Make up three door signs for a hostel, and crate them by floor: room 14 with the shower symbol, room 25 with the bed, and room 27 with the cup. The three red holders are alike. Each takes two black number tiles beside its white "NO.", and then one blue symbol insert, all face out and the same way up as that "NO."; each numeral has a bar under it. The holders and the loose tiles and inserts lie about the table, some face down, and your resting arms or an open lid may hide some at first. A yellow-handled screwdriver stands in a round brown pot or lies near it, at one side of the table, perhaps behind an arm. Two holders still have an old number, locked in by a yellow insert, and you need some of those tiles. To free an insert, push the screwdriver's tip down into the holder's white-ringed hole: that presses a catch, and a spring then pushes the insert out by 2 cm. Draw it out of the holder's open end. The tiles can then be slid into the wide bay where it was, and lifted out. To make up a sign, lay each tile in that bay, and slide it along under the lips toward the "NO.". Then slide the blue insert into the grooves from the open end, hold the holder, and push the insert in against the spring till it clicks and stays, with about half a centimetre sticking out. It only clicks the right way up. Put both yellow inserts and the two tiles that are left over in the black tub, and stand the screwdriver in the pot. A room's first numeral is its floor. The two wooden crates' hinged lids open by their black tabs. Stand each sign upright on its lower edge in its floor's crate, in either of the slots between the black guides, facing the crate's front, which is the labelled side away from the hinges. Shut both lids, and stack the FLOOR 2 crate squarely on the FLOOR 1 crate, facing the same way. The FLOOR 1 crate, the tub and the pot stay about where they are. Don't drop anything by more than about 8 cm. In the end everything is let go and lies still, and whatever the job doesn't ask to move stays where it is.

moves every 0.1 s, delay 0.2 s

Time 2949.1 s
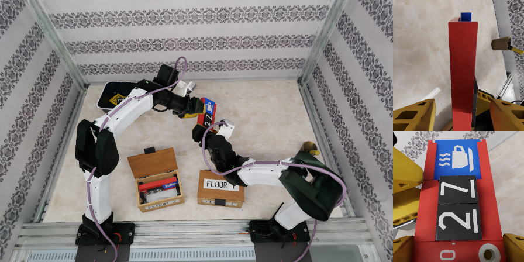C556 R504683373471525592577564507070 L500675384577564505562428469035

L500500499499501499493
L500500499499501500493
L500499499499501500493
hold
hold
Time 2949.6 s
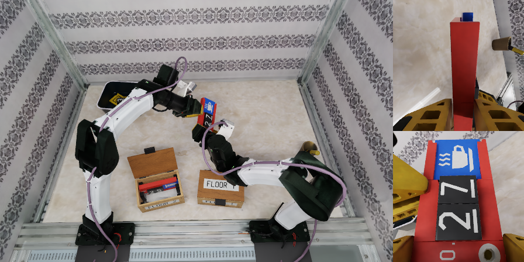C556 R504683373471525592577564507070 L500675384577564505562428469016

R501499501501500499522 L500498499
R500499501501500500522 L500498499
R500499500501500500515 L499496499
L500490501503500498490
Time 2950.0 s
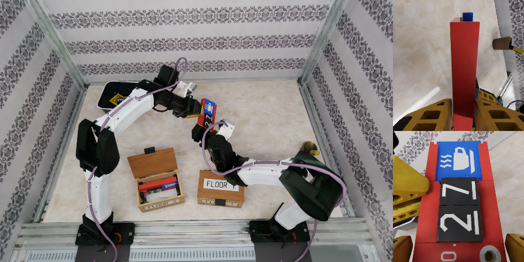C556 R504683373471525592577564507090 L500678383576565503563428471016

R501503500 L501486502505500497490
R501503500 L502486503505500497490
R508507491497503497500 L491481500504501498490
R515511481495505495500 L480476497502501498490
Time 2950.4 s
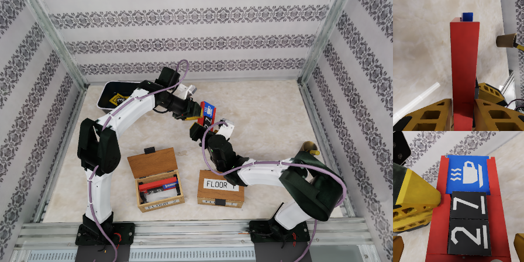C556 R504682373471524593577564508090 L500679383575566502564428472016

R522513469492507494500 L471468489503501498490
R525518460490507492500 L465460482503501498490
R526522458488507490500 L464457476503501497490
R535526466486509490500 L471467462501502497490
